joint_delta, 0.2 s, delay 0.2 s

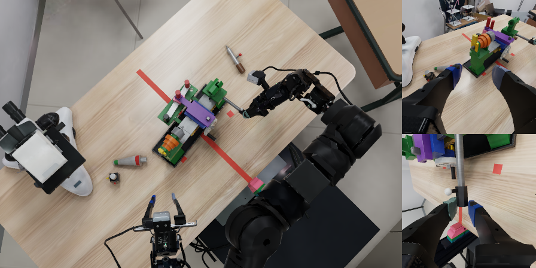R joints -5 26 2 86 68 13 -62, 237 -121 107, 25 68 -69, 7 -73 -68, 16. L joints 46 -59 -11 93 -30 -30 -36, 215 238 218, 75 -61 -26, -63 -78 0, 44. Camera 67 239 1402, 17 -16 -97, -69 -72 0

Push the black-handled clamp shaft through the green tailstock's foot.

R520496494481499499495484 L500500500500500500500499
